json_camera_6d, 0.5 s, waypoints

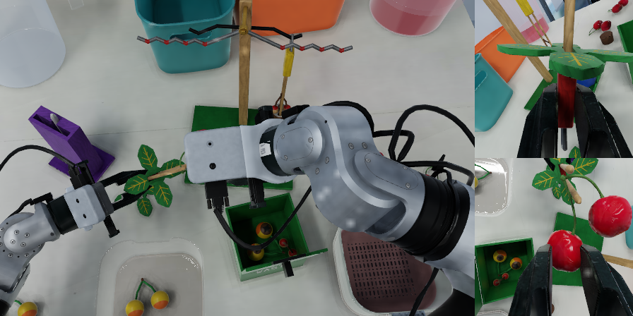R -11 9 491, -51 15 85, -13 -99 10, 19. L -129 29 596, 85 -39 35, 39 92 8, 12. Camera 682, 0 -45 -89
{"right": {"position": [-0.011, 0.009, 0.491], "rotation": [-0.849, 0.063, -0.525, -0.133, -0.986, 0.097], "gripper": 0.019}, "left": {"position": [-0.129, 0.029, 0.596], "rotation": [0.352, -0.063, -0.934, 0.389, 0.917, 0.084], "gripper": 0.012}}

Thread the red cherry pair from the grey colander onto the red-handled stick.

{"right": {"position": [-0.015, 0.012, 0.501], "rotation": [-0.853, 0.058, -0.518, -0.131, -0.986, 0.105], "gripper": 0.047}, "left": {"position": [-0.130, 0.029, 0.596], "rotation": [0.357, -0.068, -0.932, 0.392, 0.916, 0.083], "gripper": 0.000}}
